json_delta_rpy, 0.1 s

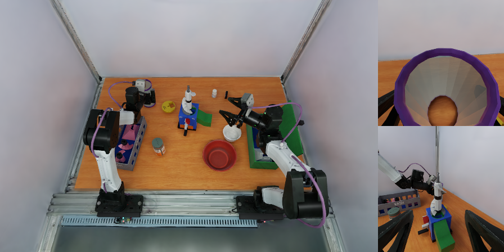R 333 -151 285, 54 84 0, 84 -54 1, 68. L 563 243 115, 94 -10 -34, -11 -99 0, 91. Camera -160 -12 966, 51 2 -86, 1 -100 -1

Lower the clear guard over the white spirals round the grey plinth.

{"right": {"grip": 0.75}, "left": {"position": {"x": -0.5, "y": 0.2, "z": -0.1}, "grip": 1.00}}
